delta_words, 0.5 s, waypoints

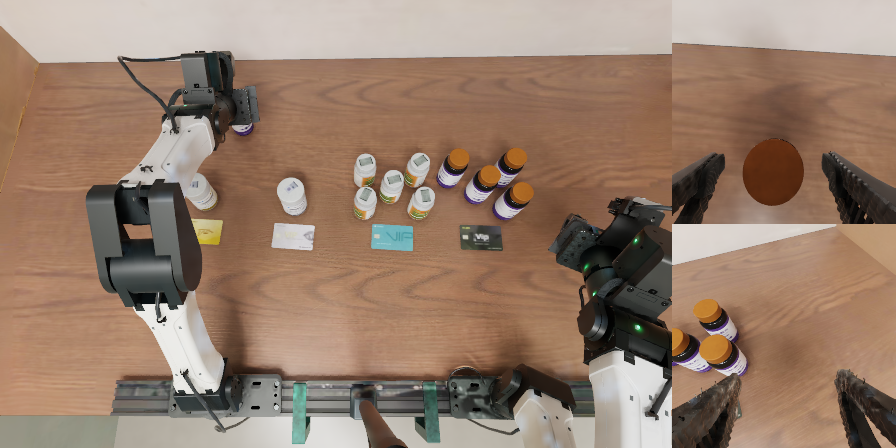R 409 613 202, 34 58 74, 91 0 -41, 69. L -230 687 511, -3 72 69, 100 0 4, 70. Camera 788, -2 94 33, 100 2 0

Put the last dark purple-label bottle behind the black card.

R down 1 near 1 tipaway 0 close 1 L right 1 down 1 away 3 tipaway 0 open 1
